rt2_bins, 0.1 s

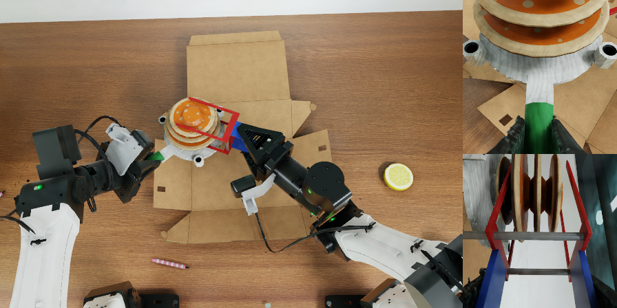R 308 12 205, 68 74 -1, 2 0 100, 58. L 278 192 169, 50 -61 -62, -76 -65 2, 20. Camera 17 12 867, 36 3 -93, 0 -100 -3

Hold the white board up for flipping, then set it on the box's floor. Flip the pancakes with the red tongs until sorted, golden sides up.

0 128 128 128 128 128 128 102 128 128 128 128 128 128 255
